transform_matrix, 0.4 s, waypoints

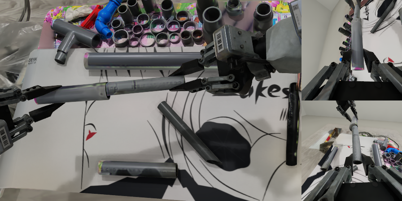R 544 -84 128, 20 90 -38, 98 -18 9, 21. L 576 101 154, 29 -82 -49, -69 18 -70, 26. Camera 276 -103 705, 40 10 -91, -25 -94 -22
right matrix: -0.010 0.979 0.202 0.544 0.388 -0.182 0.903 -0.084 0.922 0.087 -0.378 0.128; gripper: 0.021
left matrix: -0.668 -0.686 0.289 0.576 -0.543 0.182 -0.820 0.101 0.510 -0.705 -0.494 0.154; gripper: 0.026

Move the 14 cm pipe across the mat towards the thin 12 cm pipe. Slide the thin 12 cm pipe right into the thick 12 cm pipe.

right matrix: 0.088 0.961 0.262 0.531 0.574 -0.264 0.775 -0.071 0.814 0.083 -0.575 0.157; gripper: 0.000
left matrix: -0.669 -0.686 0.286 0.574 -0.540 0.184 -0.822 0.100 0.511 -0.704 -0.493 0.154; gripper: 0.000
